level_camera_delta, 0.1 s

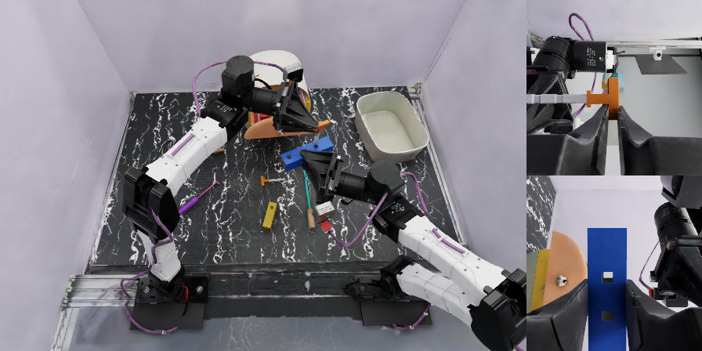R 79 651 419, -95 0 31, 0 -100 0, 32. L 92 543 442, 96 1 -27, 0 -100 -1, 10. Camera 951, -2 86 50, 100 3 0

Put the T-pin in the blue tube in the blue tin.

R499499499500499500468 L499498502502499499490
